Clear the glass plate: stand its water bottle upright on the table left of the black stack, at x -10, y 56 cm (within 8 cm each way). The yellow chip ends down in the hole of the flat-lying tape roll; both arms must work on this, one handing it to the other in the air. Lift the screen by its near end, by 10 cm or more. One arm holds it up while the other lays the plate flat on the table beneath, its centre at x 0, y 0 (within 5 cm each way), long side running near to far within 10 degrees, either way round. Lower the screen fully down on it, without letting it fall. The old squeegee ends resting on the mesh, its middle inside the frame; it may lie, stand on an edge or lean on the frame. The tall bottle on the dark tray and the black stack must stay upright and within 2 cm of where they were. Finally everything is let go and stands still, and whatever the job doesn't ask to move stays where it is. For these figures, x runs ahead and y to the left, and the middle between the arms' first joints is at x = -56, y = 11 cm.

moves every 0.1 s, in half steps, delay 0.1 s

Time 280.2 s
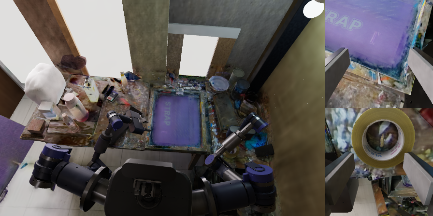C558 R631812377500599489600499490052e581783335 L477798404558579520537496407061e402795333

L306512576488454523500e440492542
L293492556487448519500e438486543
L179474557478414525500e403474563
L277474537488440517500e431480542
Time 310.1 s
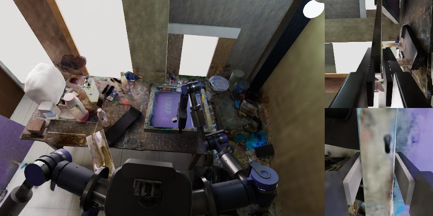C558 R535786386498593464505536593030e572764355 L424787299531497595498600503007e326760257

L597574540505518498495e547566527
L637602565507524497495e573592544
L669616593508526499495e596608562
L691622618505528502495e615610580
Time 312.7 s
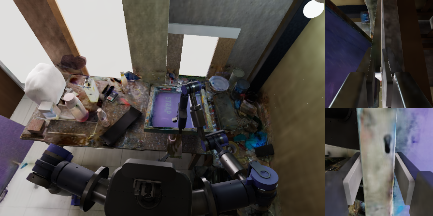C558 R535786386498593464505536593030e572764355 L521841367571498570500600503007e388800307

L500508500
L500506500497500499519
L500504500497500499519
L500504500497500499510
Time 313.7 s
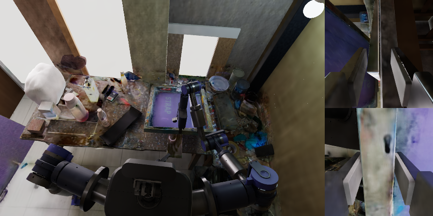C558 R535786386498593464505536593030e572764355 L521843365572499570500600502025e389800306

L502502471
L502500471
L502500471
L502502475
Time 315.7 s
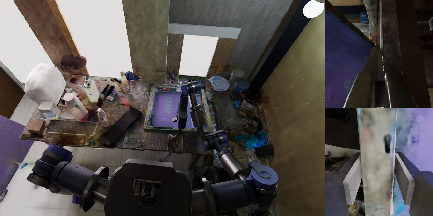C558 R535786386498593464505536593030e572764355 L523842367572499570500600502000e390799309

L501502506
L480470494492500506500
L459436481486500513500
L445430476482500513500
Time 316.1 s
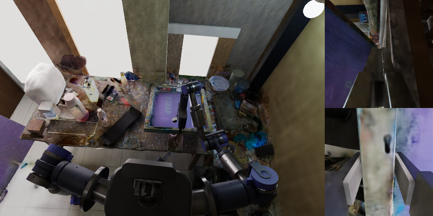C558 R535786386498593464505536593030e572764355 L521836368572504570496600499000e385799305

L445432476482500513500
L448430473482498513500
L449432475479498512500
L450428477478498510500e495462373
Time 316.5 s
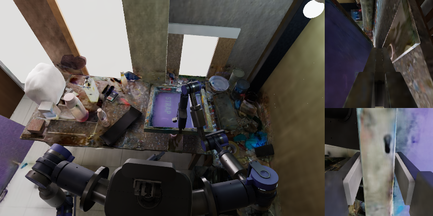C558 R535786386498593464505536593030e572764355 L510821363570520569483598489000e372796283

L451432469479500512500e487468418
L472462482484498503500
L494498492492498497500
hold
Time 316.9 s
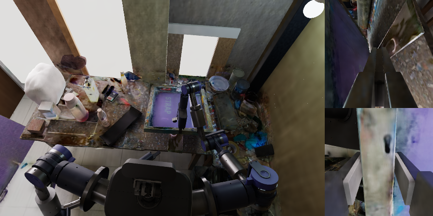C558 R535786386498593464505536593030e572764355 L502809359568531566478595479000e371790267

hold
hold
hold
R500512496
R501524493504500500490
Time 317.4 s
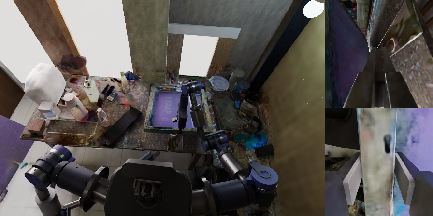C558 R535786386498593465505536593030e572764355 L502810359568531566478595478000e371790267

R500526491506500499490
R500528489506500499490
R500526489
R500528489504500500490
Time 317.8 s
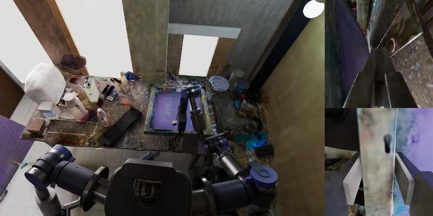C558 R535791384498595468505532595030e573769351 L502810359568531566478595478000e371790267

R498528490506500499490
R499524492e519518489
R500524491504500500490e523518492
R501526493506500499490
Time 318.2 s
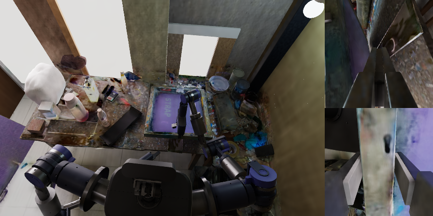C558 R535797382499596472505528596031e576773348 L502810359568531566478595478000e371790267

R500528491506500499490
R500528491
R499528494504500500490
R499526494506500499490
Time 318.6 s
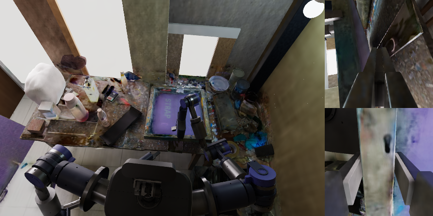C558 R535802381499597476505524597030e578777344 L502810359568531566478595478000e371790267

R500528491506500499490
R499524494
R499526494504500500490e519514489
R499528494506500499490e520516486
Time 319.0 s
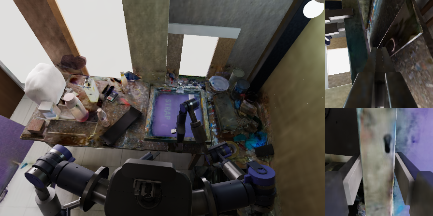C558 R535808379499598480506520598030e580780341 L502810359568531566478595478000e371790267

R502528495506500499490
R499526494
R499528494504500500490
R499528494506500499490
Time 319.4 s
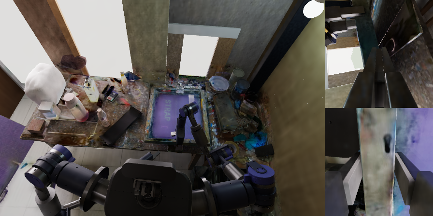C558 R535813378499599484506516598030e583784337 L502810359568531566478595478000e371790267

R499528494506500499490
R500524496
R500526496504500500490
R498528496506500499490
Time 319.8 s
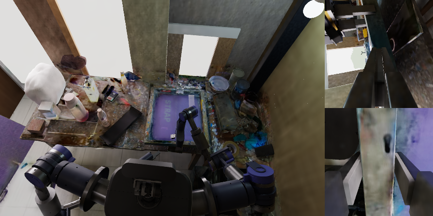C558 R535819377499599488506512599030e585787333 L502810359568531566478595478000e371790267

R498528496506500499490
R500528496506500499490
R500528496
R500528496504500500490
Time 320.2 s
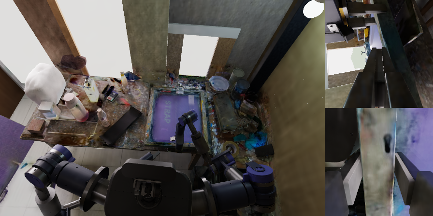C558 R535825377500600492506508600030e587789329 L502810359568531566478595478000e371790267

R500528496506500499490
R500528496
R501522497504500500490
R500518500
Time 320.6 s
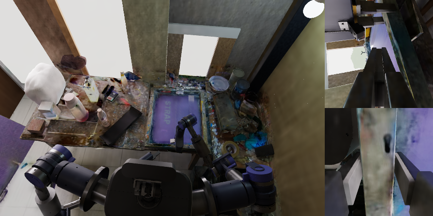C558 R535831376500600496506504600030e589792325 L502810359568531566478595478000e371790267

R499516498
R499512498502500499490
R499510498
R499508498
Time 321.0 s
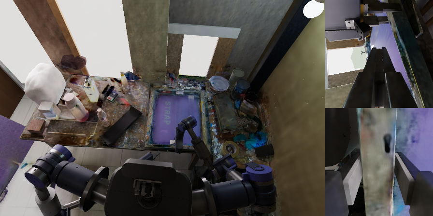C558 R535834376500600498506502600031e590793323 L502810359568531566478595478000e371790267

R500502500502500499520
R500500500502500499520
R500500500501496502513
hold
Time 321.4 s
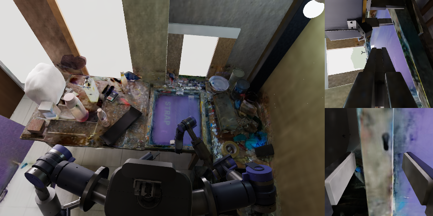C558 R535834376500600498509502600050e590793323 L502810359568531566478595478000e371790267

hold
hold
R500466500502494499500
R500430500506496499500
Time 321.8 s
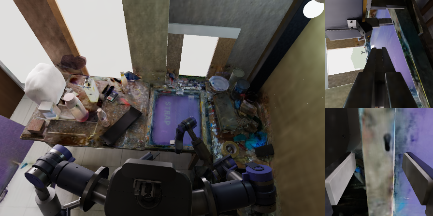C558 R535834375500600498507502600050e590793323 L502810359568531566478595478000e371790267

R522412510504514500540
R543408513502532499540
R558412518500536500522
R569416522500534500500
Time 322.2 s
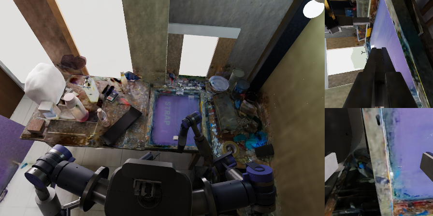C558 R541816377500600500522500598090e589790329 L502810359568531566478595478000e371790267

R572416523500534500500
R565422519500534500500
R535456510502520499500
R511488504
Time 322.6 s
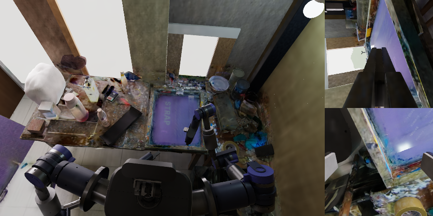C558 R554799381500600500546500589090e590786336 L502810359568531566478595478000e371790267

hold
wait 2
R501498508501500502500e501498502
R506492528504506505500e498496505
R515482553510514508500e498492510
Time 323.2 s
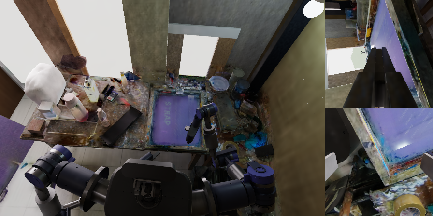C558 R555798382500600502548499588090e590785338 L502810359568531566478595478000e371790267

R526474578514520511500e497488517
R542466602517528514500e495482522
R562458617520536515500e496478526
R584454627522540514500e496474530
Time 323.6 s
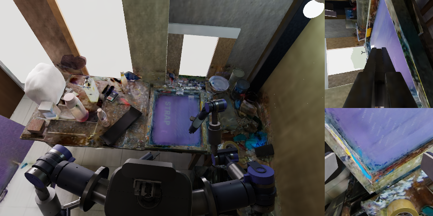C558 R563792400492599514563494577090e589782341 L502810359568531566478595478000e371790267

R607454630523542516500e497472532
R629458622522544514500e500472533
R653464611521548512500e500468533
R673474596518550511500e502466534
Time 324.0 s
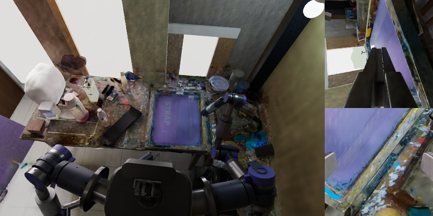C558 R588783427489594533585492551090e589776348 L502810359568531566478595478000e371790267

R686490576515552509500e505464535
R693506553510550508500e507464534
R690524528506546508500e507464534
R682542506502544505500e507466530
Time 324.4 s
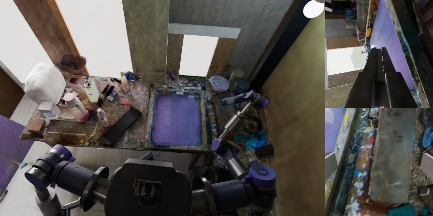C558 R628782442498589545599494515090e590769355 L502810359568531566478595478000e371790267

R663558488498540505500e510468526
R646570474495536504500e510470526
R621576461494530505500e510472522
R598578456492526506500e511474519
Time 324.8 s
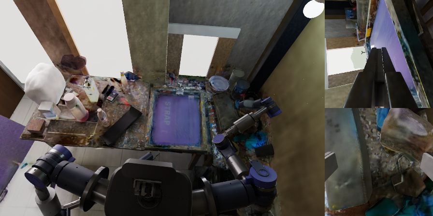C558 R662795438508590543599497486090e592762360 L502810359568531566478595478000e371790267

R579576456491522504500e510478517
R559568460491516504500e508480514
R539556465493510503500e508484512
R526542475495508502500e506490508
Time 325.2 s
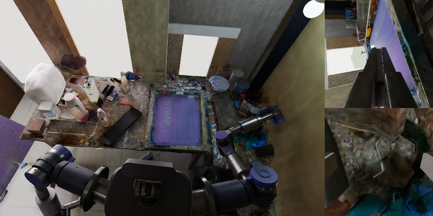C558 R678810429511593535596499472090e594758363 L502810359568531566478595478000e371790267

R513524485496504502500e504494505
R505508496e502496504
hold
hold
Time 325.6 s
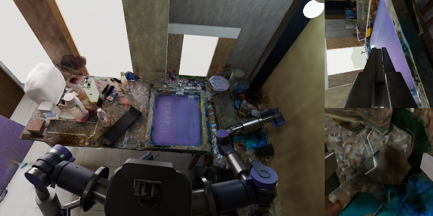C558 R680814427511594533595500470090e594756364 L502810359568531566478595478000e371790267

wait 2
Re500500500
R499502498499506503500e502500499
R497506499498512505500e502502499
R497508499498516505500e504504498
R496510500499520507500e503504497
